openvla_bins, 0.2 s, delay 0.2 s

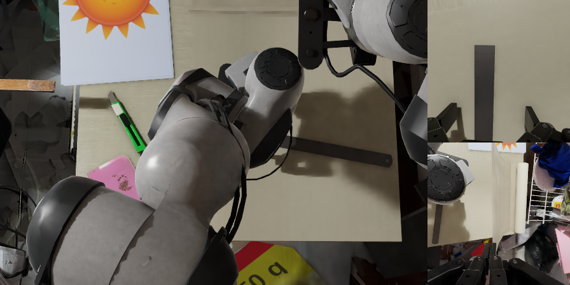R 188 -172 936, 1 -20 98, 0 -98 -20, 3. L 91 -22 1339, 0 23 97, 19 -95 23, 88. Camera 1309, 0 -23 -97

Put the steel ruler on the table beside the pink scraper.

128 128 128 128 128 128 0 140 132 126 128 128 128 255
